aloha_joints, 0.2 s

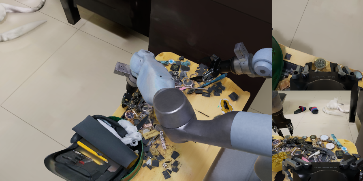R joints -88 81 29 115 6 -30 -6, 423 -187 132, 81 16 -57, 17 -98 -4, 103. L joints -2 -87 63 -40 -136 18 -56, 618 42 13, 24 9 -97, 34 -94 0, 48. Camera 181 600 1149, 31 -46 -83, -83 -56 0
[-0.040, -1.520, 1.108, -0.690, -2.382, 0.310, -0.982, 0.46, -1.538, 1.418, 0.512, 2.011, 0.110, -0.518, -0.096, 1.00]

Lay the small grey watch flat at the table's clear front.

[-0.039, -1.519, 1.108, -0.690, -2.381, 0.310, -0.981, 0.05, -1.538, 1.418, 0.512, 2.011, 0.110, -0.518, -0.096, 1.00]
